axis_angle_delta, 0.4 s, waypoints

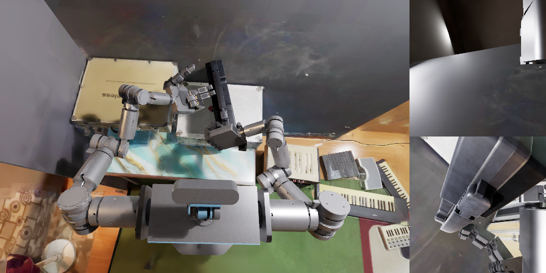R 423 -104 439, 92 -7 -39, -11 -99 -7, 74, tips -108 -8 162, -151 -118 145, -119 -130 149, -51 -80 43, -35 -101 41. L 571 26 606, 31 -74 59, -31 -67 -68, 163, tips -105 7 160, -201 184 115, -177 206 114, -47 84 41, -28 104 41. Camera -13 3 1482, 34 0 -94, 2 -100 1

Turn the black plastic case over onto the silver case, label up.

right position: 0.7 0.7 -0.1; rotation: 0.61 0.04 -0.79 5.6; gripper: 6.0; thumb: 0.1 0.0 0.0; index: 0.0 0.0 0.0; middle: -0.1 -0.1 0.0; ring: 0.0 0.0 0.0; little: 0.0 0.0 0.0
left position: 1.0 -0.6 0.2; rotation: -0.02 -0.50 -0.87 1.9; gripper: 16.2; thumb: 0.0 0.0 0.0; index: 0.0 0.0 0.0; middle: -0.1 0.1 0.0; ring: 0.0 0.0 -0.1; little: 0.0 0.0 -0.1
